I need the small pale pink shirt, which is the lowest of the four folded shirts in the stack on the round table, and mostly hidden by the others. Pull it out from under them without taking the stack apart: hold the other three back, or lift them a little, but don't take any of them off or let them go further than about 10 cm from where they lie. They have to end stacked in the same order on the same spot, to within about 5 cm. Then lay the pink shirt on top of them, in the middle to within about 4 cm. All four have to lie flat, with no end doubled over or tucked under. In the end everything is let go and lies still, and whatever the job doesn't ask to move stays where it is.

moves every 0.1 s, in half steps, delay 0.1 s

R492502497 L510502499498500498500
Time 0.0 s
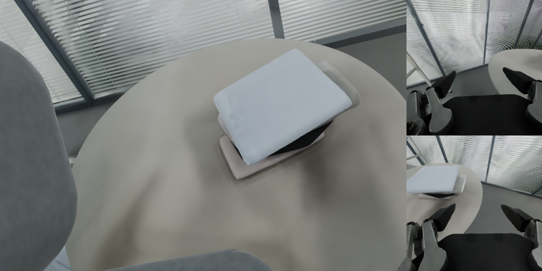C548 R558639373463559572590502544101e582606228 L331639395532529590595495468100e343651248

R486504495502498500500 L522504498494498496500
R469510487506496500500e494478477 L544508496491498493500
R457514481508494503500e490474469 L565512493489498491500e498494480
R448520472506492502500 L573512494487498489493e492486475
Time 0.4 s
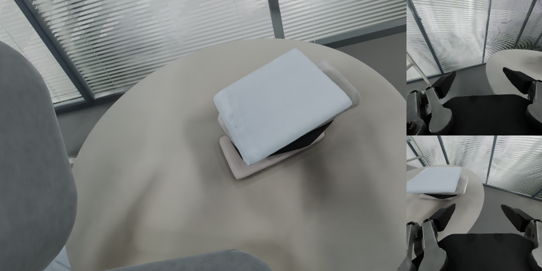C548 R553640372461555574589501546101e580605225 L338640395531532589595488471100e343651246

R448518474508492501500 L575520490483500489493
R446520476510492501500 L575516492485500489491
R446520476508492503500e486492475 L573522490483498491495
R446520476508492503500e486490477 L575524488483498491494e454438478
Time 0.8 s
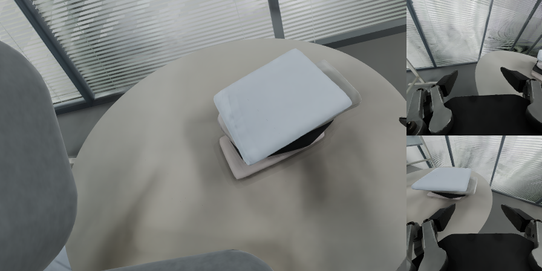C548 R543643367456549575586498551101e577604219 L351643394533538586594475476091e337644241

R446520476508494501500 L575522488483500491500e461446491
R446520474508494503500 L575522488483500491494
R444518473508492503500 L575520490485498491500
R446520476508492503500 L577514492485498489494e479476516
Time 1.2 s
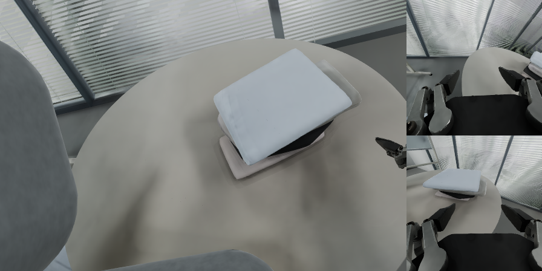C548 R534646363453544576584496554101e575603215 L364647392534545582592466481086e331636240

R444518477508492503500 L575512492485500489500e478476522
R446518478508494503500 L571512492485500489494
R446518478508494501500 L573512492485498487500
R443518479508494501500 L575510492487498489494e481480533
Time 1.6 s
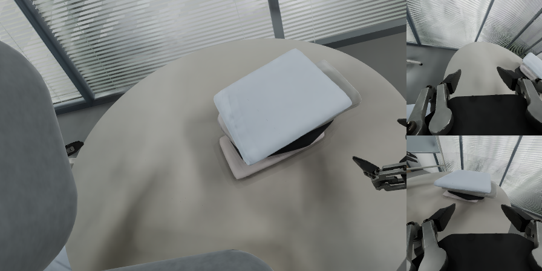C548 R523649359449539577581493558101e572604212 L378651390537552577589456487079e328634245

R443518481506494502500 L577510492487498489500e471464538
R443518481506494502493 L571516492485498491494
R443514483506494502493 L573514492485500489500
R441514485506494502491 L575508494485498487495e492494548
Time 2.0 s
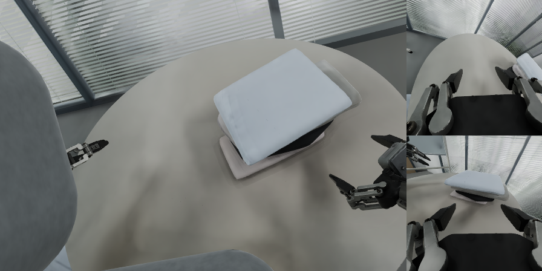C548 R511653355445534576578490561095e572605212 L394654388540557572584446496072e326632253

R441516489506494502494 L573508494485498487500e490486551
R441516491504496502491 L571514492485500489494
R441516491504496502493 L573512494487498487500
R438514493504496502488 L575510494487498487494e516522549
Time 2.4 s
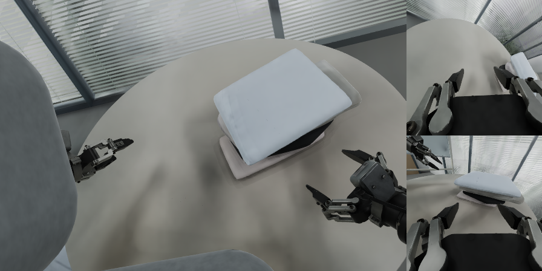C548 R500657353443531576577488563085e573607215 L408657387544561566579438505066e327635263

R440514497504496502491 L575510492485498487500e516518551
R440514499502498502485 L571512492485498489494
R440514501500498500489 L573510494485498489500
R438514503500498500483 L571510494487498489494
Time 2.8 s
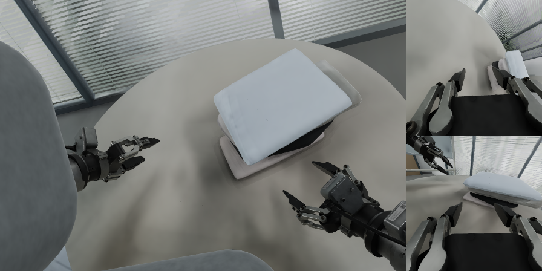C548 R490660353442529576576487563071e576610219 L421660385547564561573433513060e332640271

R442512503502498502488 L567510495487496487500
R462506501500498502493 L543508495491498491500
R470506502500500500489 L534506497493500493500
R470506504500500500490 L536508499492498495500
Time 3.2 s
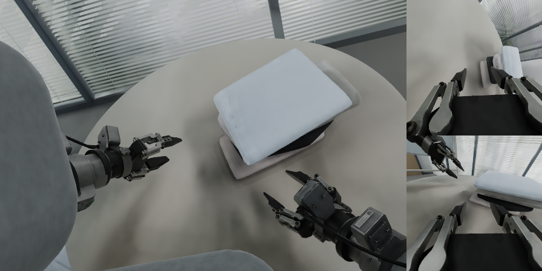C548 R480663354442529576576487563055e577617226 L433662384551565556567429520056e340647278

R466506501500498502493 L538508497493498493500
R476504504e491530507 L528506496494498496500
R482506503500500500492 L520506498494498498494
R486506503500500500493 L520504500496500498494
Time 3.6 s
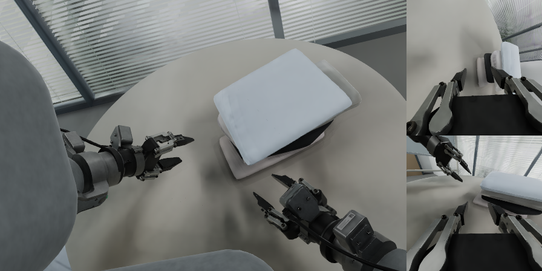C548 R475664354441529575576488564046e576621228 L439664383553566554565428524054e344650281

R488502503500500500495 L516504499496500496500
R490504503 L514504499
R490504503 L514504499496498498500
R490504501 L514506499
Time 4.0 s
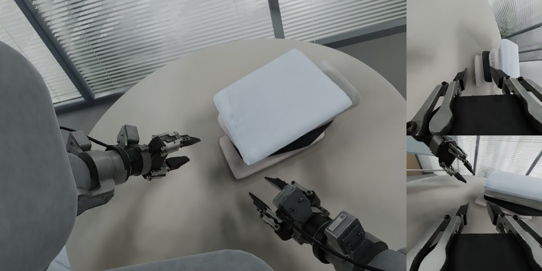C548 R473665354441529575576488564041e576624229 L442664383554565553563427526050e346652283

R492504501 L512504499496500498500
R496502502 L506502500
hold
hold
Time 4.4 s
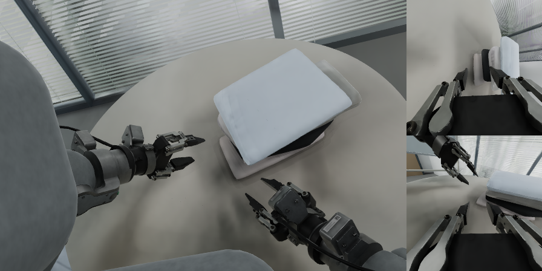C548 R471665354441529575576488564041e575626230 L444665383555566552562427527050e348653284

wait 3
R497504508502502500494 L504506502
R493508515502502500494 L508510503
R486516529502502502479 L517520507502500500489
R479520542504504502482 L525530512502500500489
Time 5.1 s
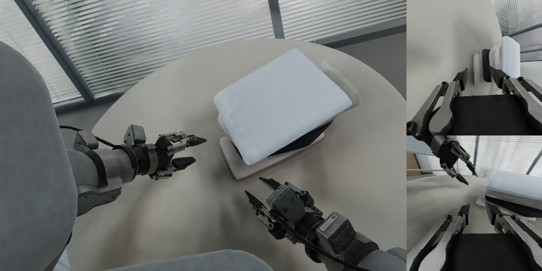C548 R470667357442528576577487563030e572631232 L445666384555565552562427527047e349654285

R476524548504504502477 L531540511498500500485
R474522550502502502486 L531542513498498500490
R478518552502502502486 L529536510500500500491
R480512547502500502494 L524530506500500500495
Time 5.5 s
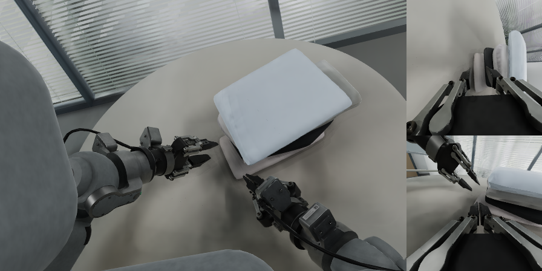C548 R466671366443526578578487561003e567642237 L451673386554566553562427527032e353656286

R485510535 L516522505
R488506529 L512514503
R490502525 L510510503
R492502521 L508508503
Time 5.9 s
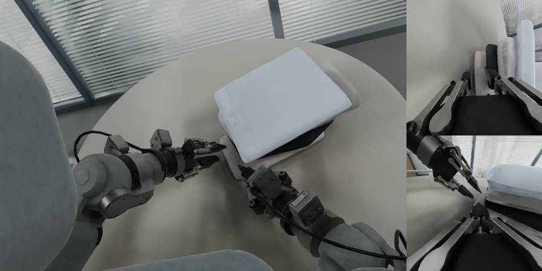C548 R463673374443526578578487561000e563649243 L454677387554566553562427528029e356658286

R495500518 L506506502
R495502516 L504506502
R495500510 L504502502
R495500508 L504504502
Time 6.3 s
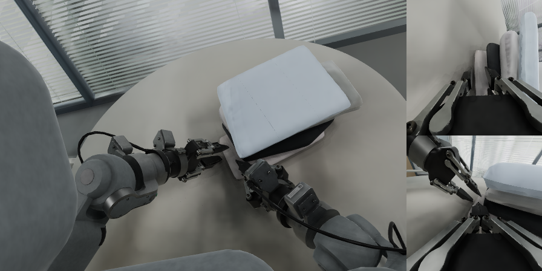C548 R462673377443525578578487561000e561651246 L455678388554566552562427528029e357658286

R495498510 L506504502
R495498514 L508506503
R497498510 L506504502
R498498504 L502502502500500500471
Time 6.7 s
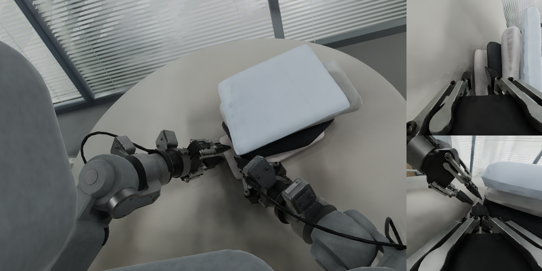C548 R461673379443525578578487561000e561653247 L456679388554566552562427528029e357659287

L500500502500500500471
L500502500500500502477
L500502500500500502477
L500502500500500500477
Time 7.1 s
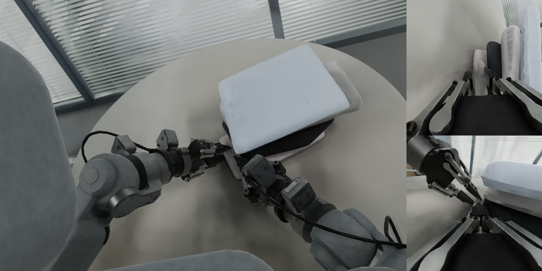C548 R461673379443525578578487561000e560653248 L456678388554566552562427528024e358659287

hold
hold
hold
hold
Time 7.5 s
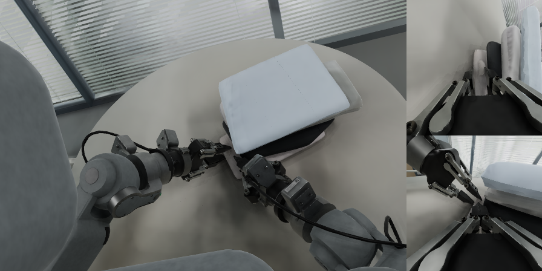C548 R461673379443525578578487561000e560653248 L456678388554566552562427528024e358659287

hold
hold
hold
hold
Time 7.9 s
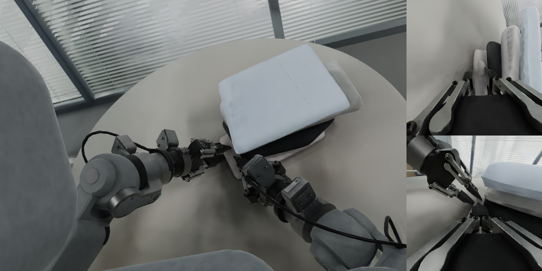C548 R461673379443525578578487561000e560653248 L456678388554566553562427528024e357659287

hold
L492500495
L485500491
L470498479
L460496473
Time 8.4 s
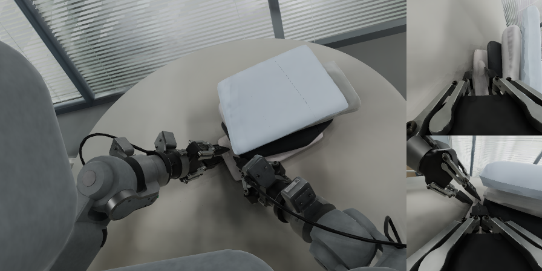C548 R461673379443525578578488561000e560653248 L454679386554566552562427528024e355658285

L471496482
L475496486500500502480
L473496484500502500481
L500500500500500500485
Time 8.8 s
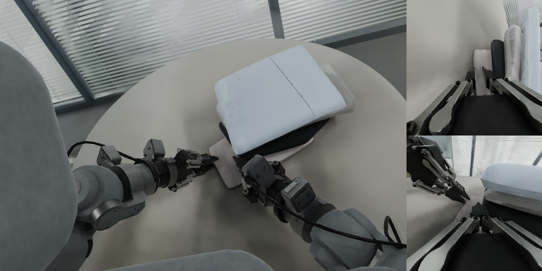C548 R461673379443525578578488561000e560653248 L449678383554566552562427528013e351656281

L500500500500500500491
L498500498500500500491
L494500496500500500491
hold
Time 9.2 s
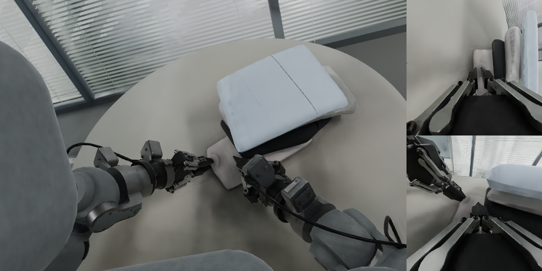C548 R461673379443525578578487561000e560653248 L448678382555565552562426527010e350656280

hold
hold
hold
R500502500500506500500 L498500500500500500521
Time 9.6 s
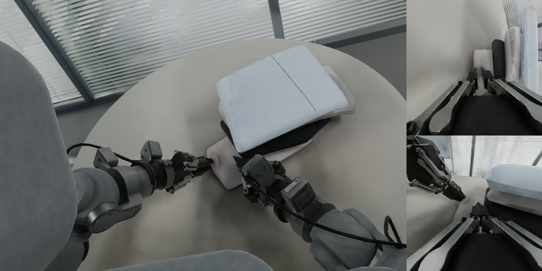C548 R461673379443525578578487561000e559654247 L448678382555565552562426527010e350656279

R498502500498512502500 L500500500500500500521
R488502495496520506500 L500498500500500500517
R484502495495528508500 L502496502500500500505
R482500497497518508500 L502496502
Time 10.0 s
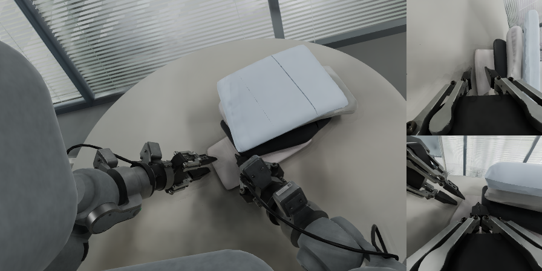C548 R461673381456526586587490548000e554657245 L448679382554566552562427528029e350656279

R484500501498504504500 L502494502
R495500512
R495500514500502500500
R495502508
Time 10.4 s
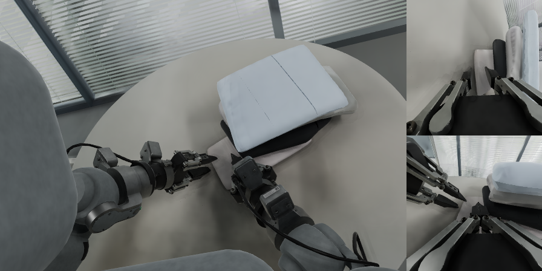C548 R459673382458526587589492546000e549660244 L448678382554566552562427528029e350656280

R494502500
hold
hold
hold
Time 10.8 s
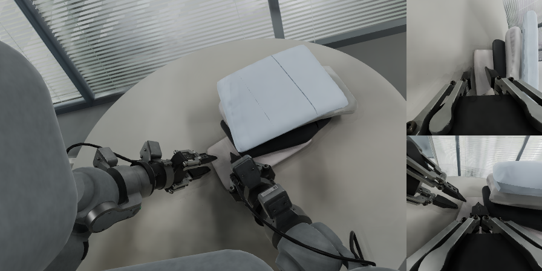C548 R459673383458526587589492545000e548661245 L448678382554566552562427528029e350656280

hold
hold
hold
hold
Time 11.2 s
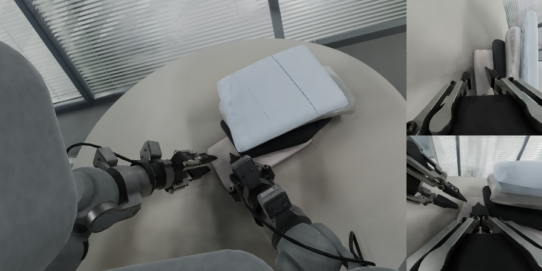C548 R459673383458526587589492545000e548661245 L448678382554566552562427528029e350656280

L506502502
L512506505502496500500
L512508505
L508512497
L502512498
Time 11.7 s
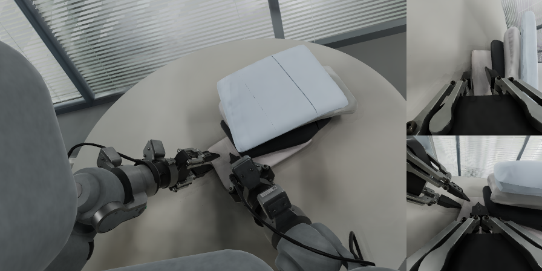C548 R459673383458526587589492545000e548661245 L450678383554565554562426528029e352657280

L500512498
L502510498
L500508498498500502470
L500508498498500502470
